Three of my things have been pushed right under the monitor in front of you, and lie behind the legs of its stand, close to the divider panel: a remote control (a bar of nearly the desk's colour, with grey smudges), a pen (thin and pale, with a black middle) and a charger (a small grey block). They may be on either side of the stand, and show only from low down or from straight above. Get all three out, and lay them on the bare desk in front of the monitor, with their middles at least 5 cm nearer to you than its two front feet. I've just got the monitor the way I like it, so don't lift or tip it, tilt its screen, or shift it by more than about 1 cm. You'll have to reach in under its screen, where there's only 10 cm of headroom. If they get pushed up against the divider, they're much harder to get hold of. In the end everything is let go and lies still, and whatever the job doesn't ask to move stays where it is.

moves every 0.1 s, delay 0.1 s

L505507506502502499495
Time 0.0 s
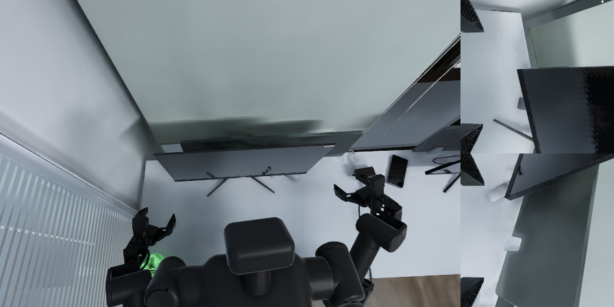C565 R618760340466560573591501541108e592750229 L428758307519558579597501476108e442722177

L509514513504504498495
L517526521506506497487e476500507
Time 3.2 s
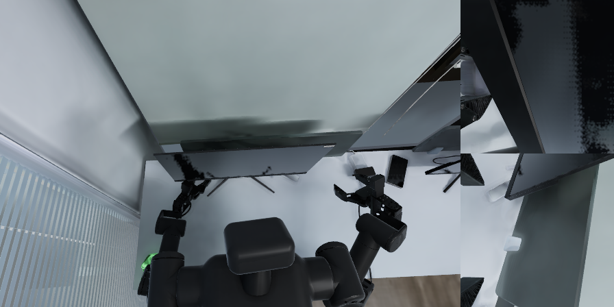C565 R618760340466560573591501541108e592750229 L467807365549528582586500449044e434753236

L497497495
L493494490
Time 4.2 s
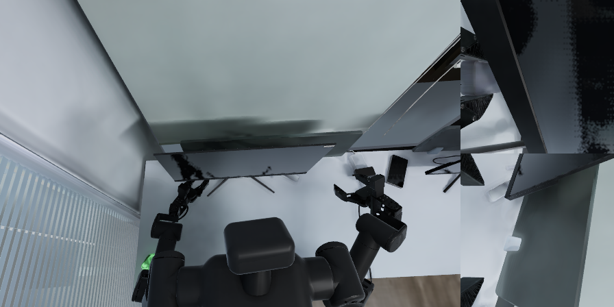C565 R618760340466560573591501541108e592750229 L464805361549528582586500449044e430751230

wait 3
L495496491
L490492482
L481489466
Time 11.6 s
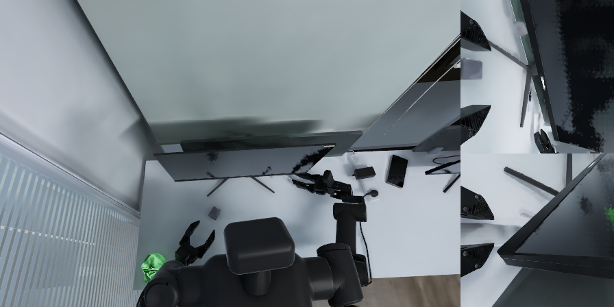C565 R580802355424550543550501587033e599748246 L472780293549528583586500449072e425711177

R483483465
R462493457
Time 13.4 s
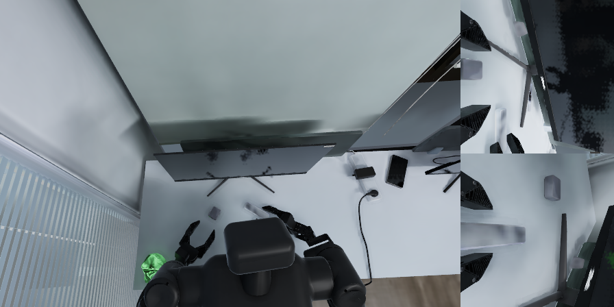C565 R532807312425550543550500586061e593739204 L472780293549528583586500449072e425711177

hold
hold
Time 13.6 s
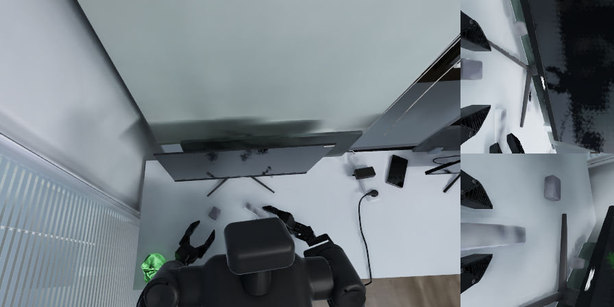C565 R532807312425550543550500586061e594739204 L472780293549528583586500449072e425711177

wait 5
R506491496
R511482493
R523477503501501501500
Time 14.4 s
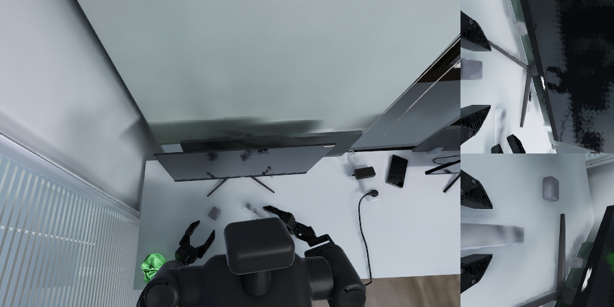C565 R534803311425550543550500586061e595737203 L472780293549528583586500449072e425711177

R531475514502502503500e520492503
R534487536504504505488e516506521
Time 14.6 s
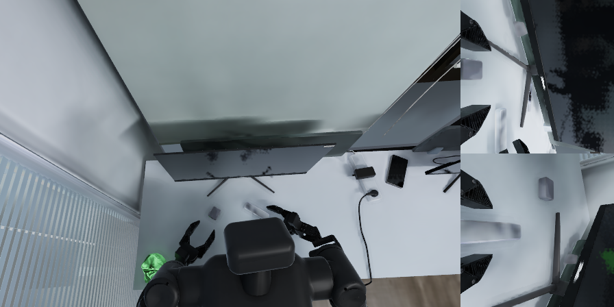C565 R539798313424547545552502585061e597736203 L472780293549528583586500449072e425711177

R532501551505505506488
R531507559506506506484
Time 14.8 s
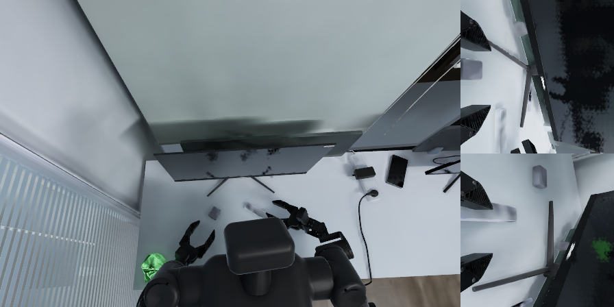C565 R546798322424542549555502584053e599739209 L472780293549528583586500449072e425711177

R530505561506505507489
R528505557505505507487
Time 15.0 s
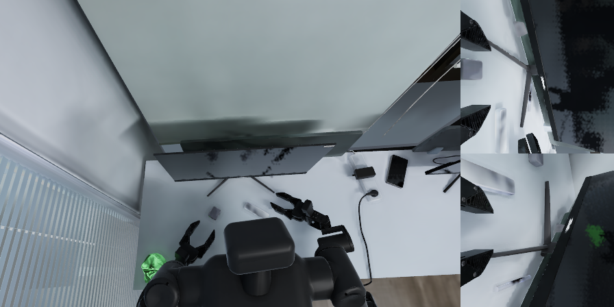C565 R552800334423536553557501582045e599743218 L472780293549528583586500449072e425711177

R526504553505505506491
R518502538504504504492
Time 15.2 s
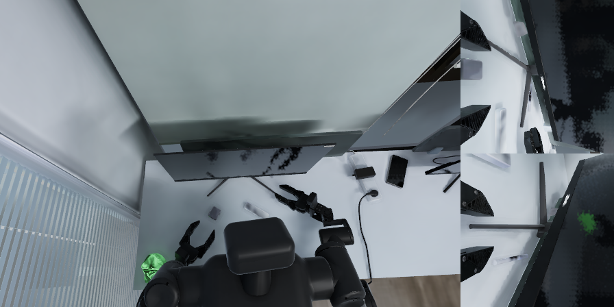C565 R557801344424531557560501580038e598747227 L472780293549528583586500449072e425711177

R512501527503503503495
R505500513
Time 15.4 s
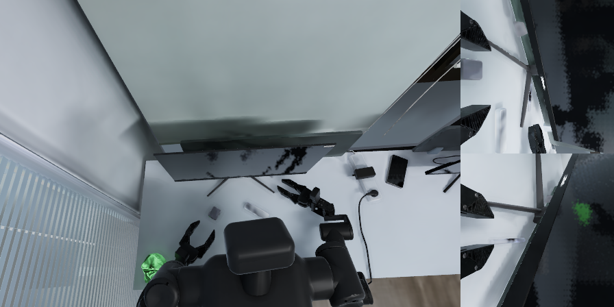C565 R560801350425528559562500579034e597748232 L472780293549528583586500449072e425711177

R502500505
hold
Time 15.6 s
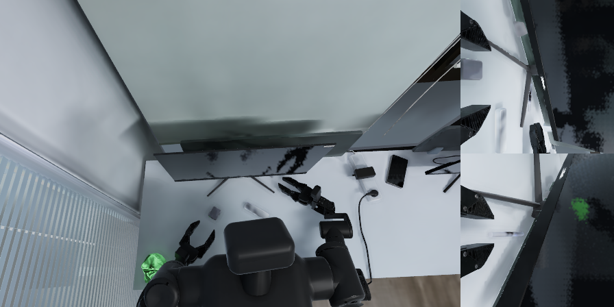C565 R560801351425528560562500578033e597749234 L472780293549528583586500449072e425711177

hold
hold
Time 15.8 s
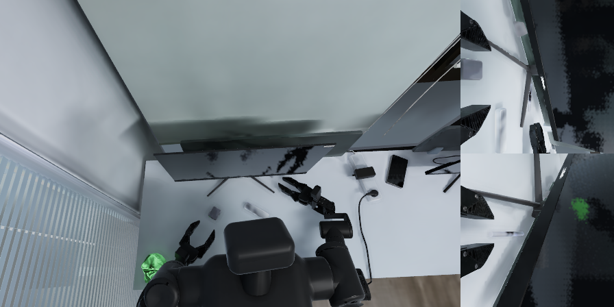C565 R560801351425527560562501578033e596749234 L472780293549528583586500449072e425711177

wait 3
R491506507499500499500
R483513513498500498500
R476513518
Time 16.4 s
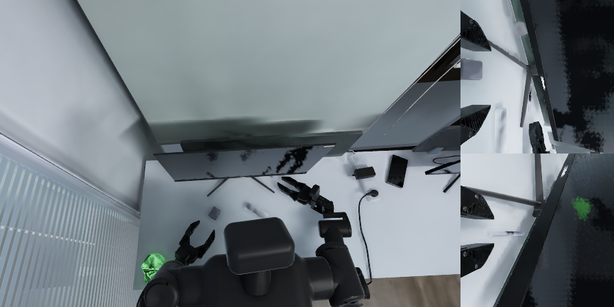C565 R557804353425529559562501578033e595750236 L472780293549528583586500449072e425711177

R475511520499500498500
R476506520e496502518
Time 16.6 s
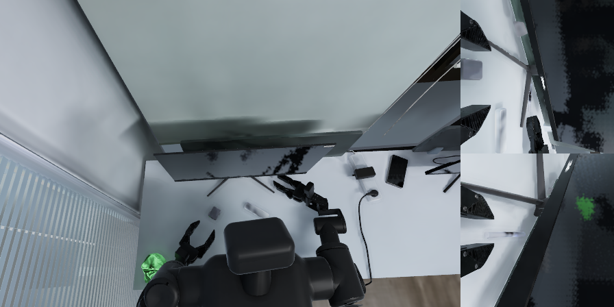C565 R552806357426531559562500578033e593751240 L472780293549528583586500449072e425711177

R477502518e498501517
R481503514
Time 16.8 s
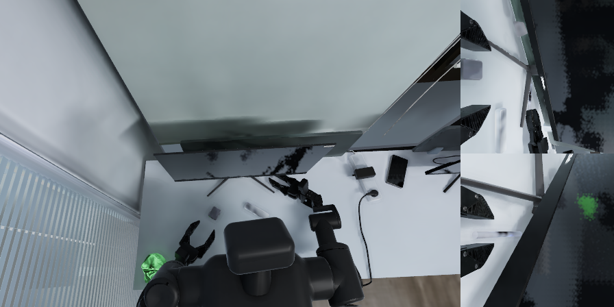C565 R548807361426531560563500578033e592751243 L472780293549528583586500449072e425711177

R483503513
R490502508500500500467
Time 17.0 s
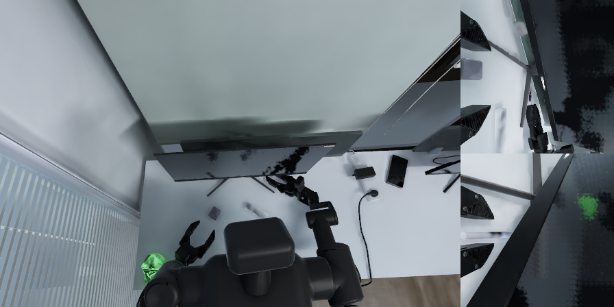C565 R544807364426531559562500578033e591752246 L472780293549528583586500449072e425711177

R496501503500500500467
R500501500499500500478
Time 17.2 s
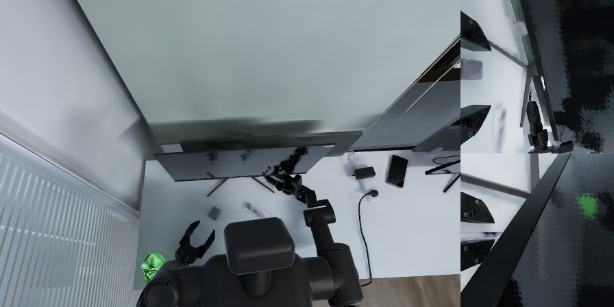C565 R543807364426531559562500578009e590752247 L472780293549528583586500449072e425711177

R500501500500500500492
R500501500500500500492
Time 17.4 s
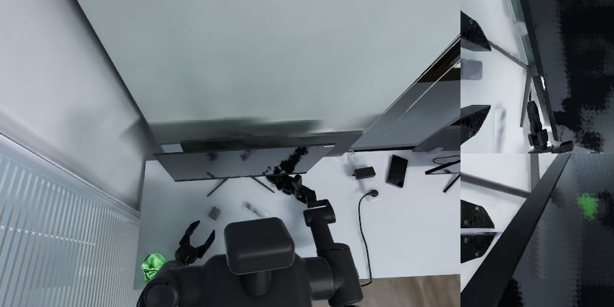C565 R543807364426531559562500578009e590752247 L472780293549528583586500449072e425711177

R500501499500500500492
R505498495
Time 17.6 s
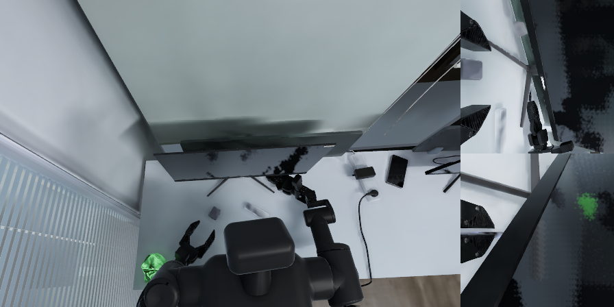C565 R543807364426531559562500578009e590752247 L472780293549528583586500449072e425711177

R509495492
R513494491e516495490
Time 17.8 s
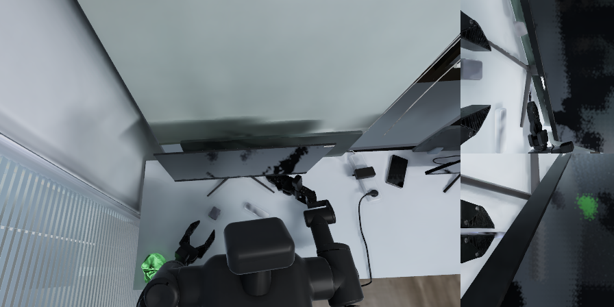C565 R544807363425531559562500578009e592751245 L472780293549528583586500449072e425711177

R512494492e516494491
R506498494
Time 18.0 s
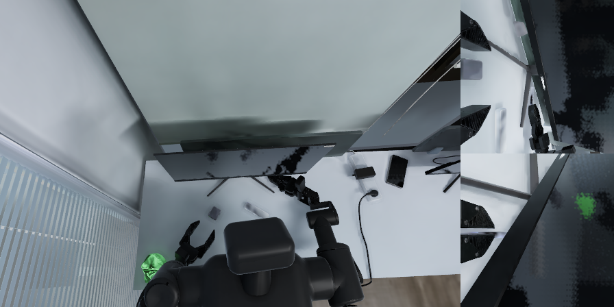C565 R547805361426531559563500578009e594751244 L472780293549528583586500449072e425711177

R501500498
hold
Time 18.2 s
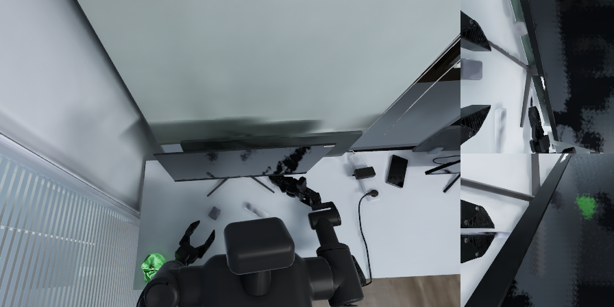C565 R547805361426531559562500578009e595750243 L472780293549528583586500449072e425711177

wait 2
R508495494
R516492488
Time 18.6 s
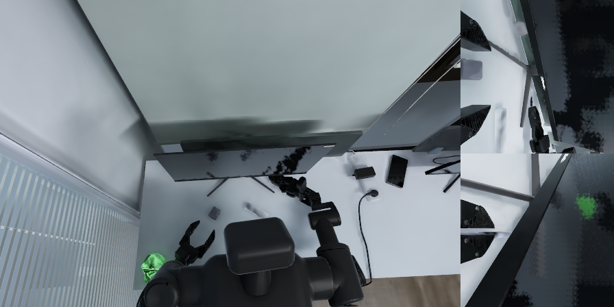C565 R548804360425530559562500578009e596750242 L472780293549528583586500449072e425711177

R528488477
R535485469
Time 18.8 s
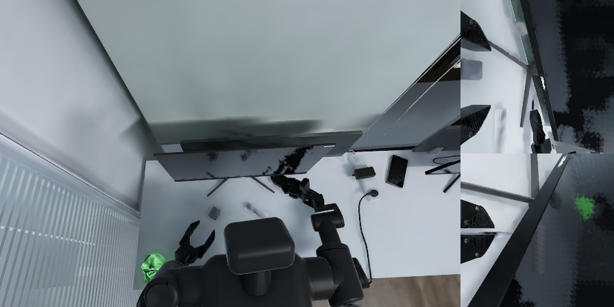C565 R553801356425530559562501578009e599748238 L472780293549528583586500449072e425711177

R530488455
R520492444
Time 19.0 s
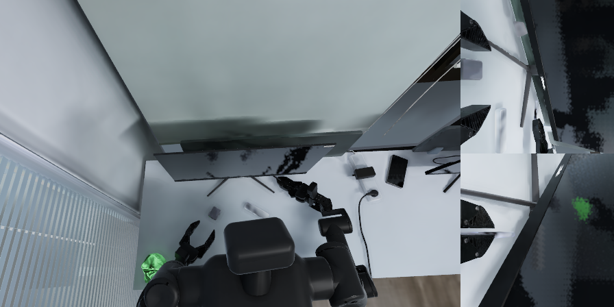C565 R559798349426530560562500578009e603745230 L472780293549528583586500449072e425711177

R507499437
R499503436
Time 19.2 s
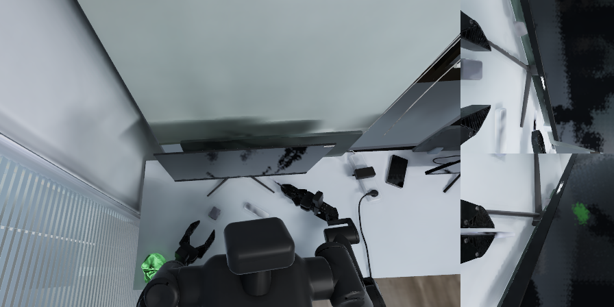C565 R561797337425530559562500578009e604741220 L472780293549528583586500449072e425711177

R495506439e488484453
R495507441e485484458
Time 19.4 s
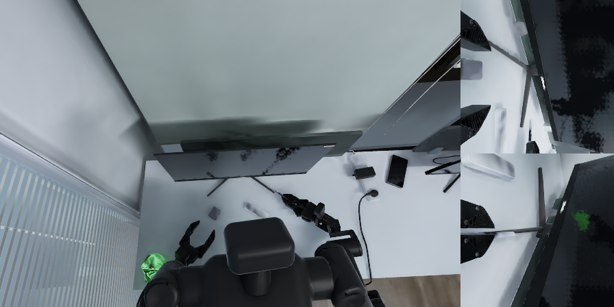C565 R560798324425531559562500579009e603738211 L472780293549528583586500449072e425711177

R497514460
R499521477
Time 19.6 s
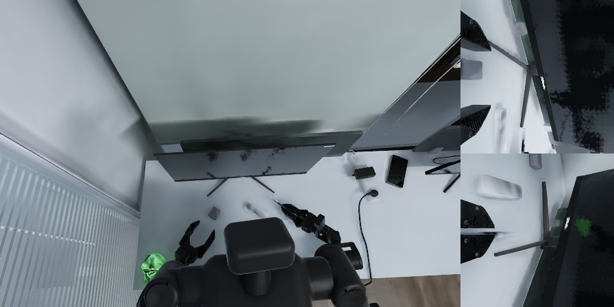C565 R559800315425531559562500578009e600736206 L472780293549528583586500449072e425711177

R500521492
R500518498
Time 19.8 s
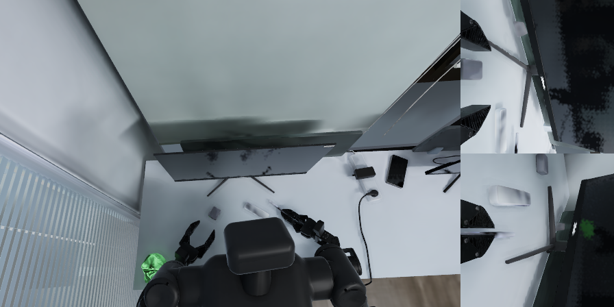C565 R559805313426531559562500578009e599737206 L472780293549528583586500449072e425711177

R499509501500500500531
R499503500500500500531
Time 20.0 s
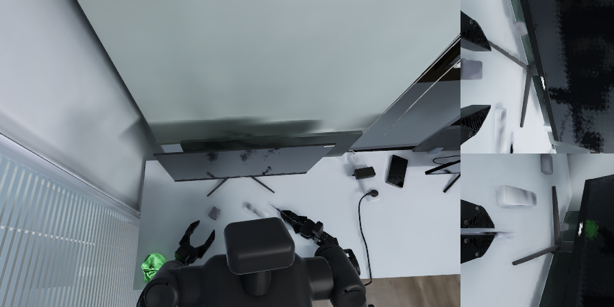C565 R559807313426531559562500578013e598738207 L472780293549528583586500449072e425711177

R500501500500500500525
R500500500500500500509
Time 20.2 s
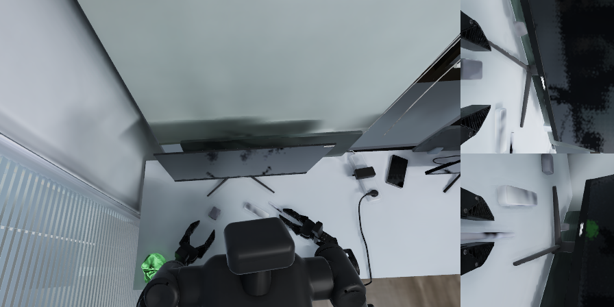C565 R559808313426531559563501578037e598738207 L472780293549528583586500449072e425711177

hold
hold
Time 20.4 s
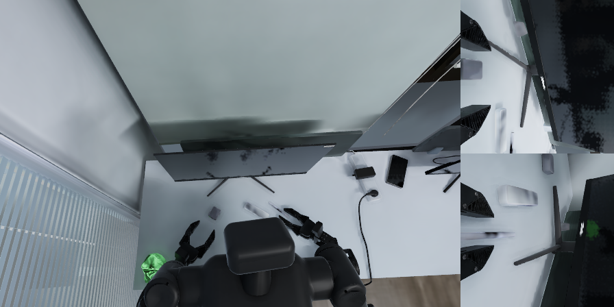C565 R559807313426531559562500578038e598738207 L472780293549528583586500449072e425711177

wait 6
R505491496
R510482492
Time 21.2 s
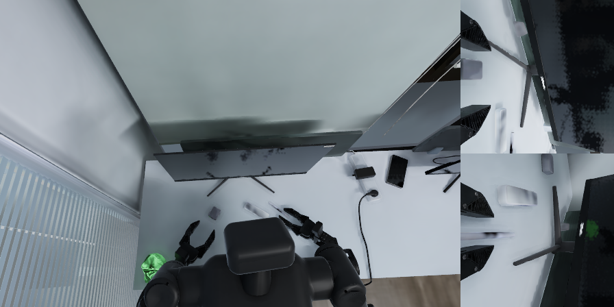C565 R559806312425531559562501578038e599737206 L472780293549528583586500449072e425711177

R518468483
R521457476
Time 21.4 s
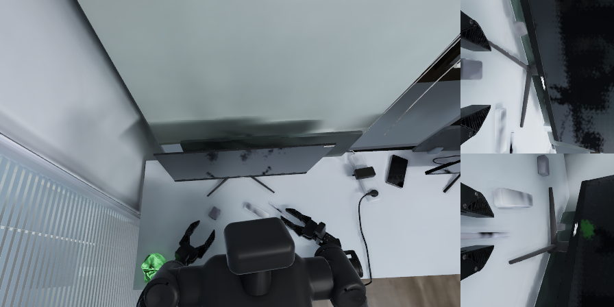C565 R562800310426530560563500578038e601732202 L472780293549528583586500449072e425711177

R518455471
R514457469
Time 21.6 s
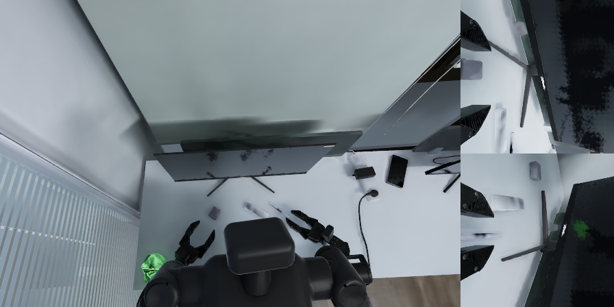C565 R566790305426530560563500578038e603725195 L472780293549528583586500449072e425711177

R510469475
R507480483
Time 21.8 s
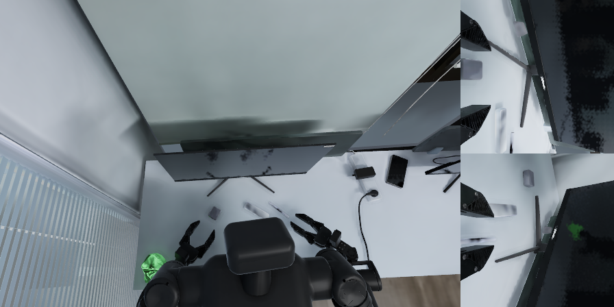C565 R568783299426531559562500578038e605718190 L472780293549528583586500449072e425711177

R504490492
R502497498
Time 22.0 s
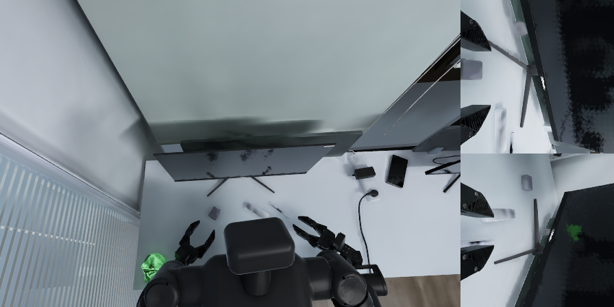C565 R569780297426531559562500578038e605715189 L472780293549528583586500449072e425711177

hold
hold
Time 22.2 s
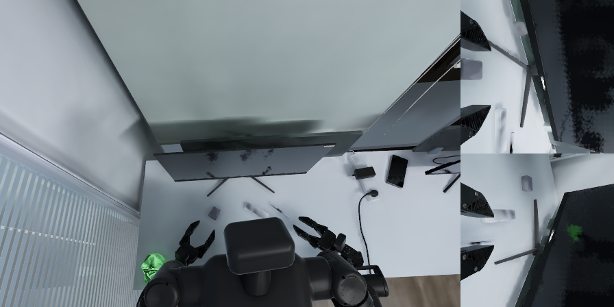C565 R569780297426531559562500578038e605715188 L472780293549528583586500449072e425711177

hold
hold
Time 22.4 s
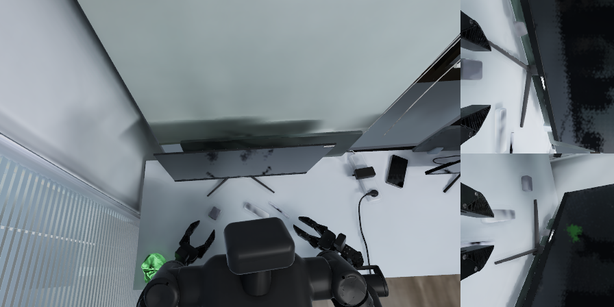C565 R569780297426531559562500578038e605715188 L472780293549528583586500449072e425711177

hold
hold
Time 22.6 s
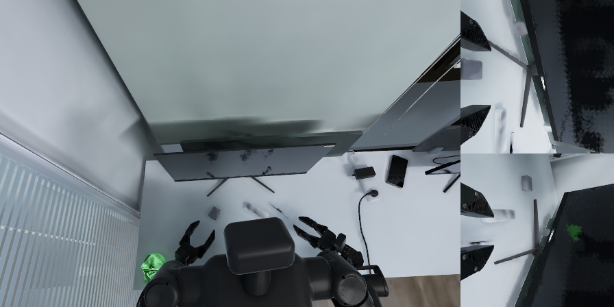C565 R569780297426531559562500578038e605715188 L472780293549528583586500449072e425711177

hold
hold
